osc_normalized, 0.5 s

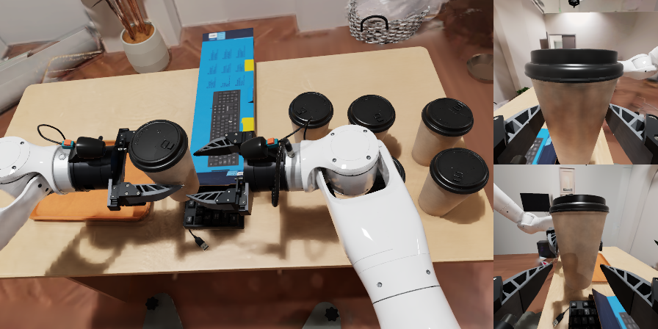R 420 -41 202, 0 99 -13, 100 0 0, 82. L 426 -8 228, 14 -98 -14, -99 -14 -1, 75. Camera 138 -210 703, 51 15 -84, 7 -99 -13

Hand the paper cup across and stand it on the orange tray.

[0.002, -0.094, 0.341, -0.027, 0.006, -0.030, -1.00, 0.033, 0.061, -0.010, 0.001, 0.000, 0.407, -0.55]
